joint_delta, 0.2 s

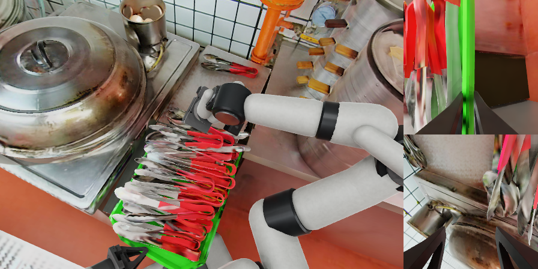R joints 0 136 57 -140 -43 -51 -25, 484 -177 192, 65 -13 -75, -47 71 -53, 53. L joints 55 43 44 -149 12 -69 -79, 224 101 -9, 8 -89 -44, -30 40 -87, 10. Torso joints 508. Base. Camera 125 27 764, 42 -27 -87, -44 -90 7

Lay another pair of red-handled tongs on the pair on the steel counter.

R472548529482586499475501 L500500500500500500500490 B500500500
